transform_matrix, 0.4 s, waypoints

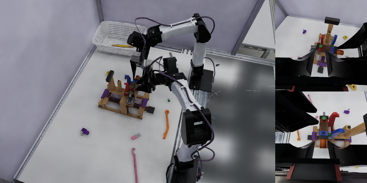R 321 -42 211, 0 87 -49, 100 0 0, 44. L 299 33 248, 95 17 -28, 18 -98 2, 36. Camera 126 621 1074, 16 -55 -82, -96 -28 -1
right matrix: -0.005 1.000 -0.002 0.321 0.485 0.005 0.874 -0.042 0.874 0.003 -0.485 0.211; gripper: 0.044
left matrix: 0.269 0.178 0.947 0.299 0.067 -0.984 0.166 0.033 0.961 0.018 -0.276 0.248; gripper: 0.036

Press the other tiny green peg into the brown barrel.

right matrix: -0.012 1.000 0.010 0.325 0.494 -0.003 0.869 -0.051 0.869 0.015 -0.494 0.236
